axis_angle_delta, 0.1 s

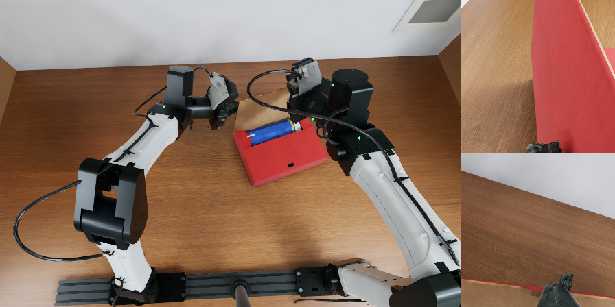R 442 -134 276, 83 38 -41, 42 -91 1, 0. L 451 -19 177, 19 -92 -34, -98 -20 0, 0. Camera 68 20 797, 37 -1 -93, -4 -100 -1

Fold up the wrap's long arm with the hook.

right position: 1.6 2.3 0.3; rotation: 0.46 -0.66 0.60 5.1
